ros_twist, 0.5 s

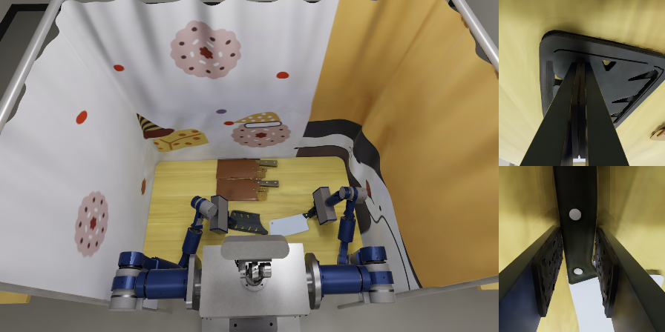R 354 -305 20, 6 22 -97, -99 -11 -9, 22. L 320 80 24, 1 -42 -91, 100 0 2, 0. Camera -112 21 1369, 48 -2 -88, -3 -100 1

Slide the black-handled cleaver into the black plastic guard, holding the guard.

right_twist: {linear: {x: -0.001, y: -0.001, z: 0.038}, angular: {x: 0.00, y: 0.00, z: 0.00}}
right_gripper: {position: 0.000}
left_twist: {linear: {x: 0.001, y: -0.002, z: 0.000}, angular: {x: -0.01, y: -0.01, z: 0.00}}
left_gripper: {position: 0.000}
